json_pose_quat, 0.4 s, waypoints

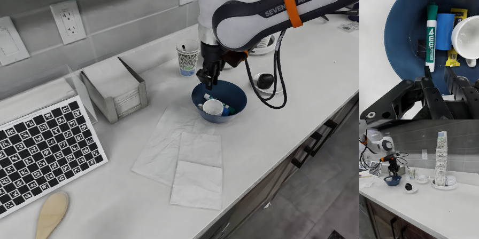R 666 141 96, 1 -9 -100, -24 97 -9, 25. Camera 258 602 592, 52 -42 -74, -62 -78 1
{"arm": {"position": [0.666, 0.141, 0.096], "rotation": [0.001, 0.122, -0.992, 0.044], "gripper": 0.025}}

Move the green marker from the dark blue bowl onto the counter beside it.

{"arm": {"position": [0.674, 0.135, 0.031], "rotation": [-0.005, 0.119, -0.991, 0.053], "gripper": 0.026}}
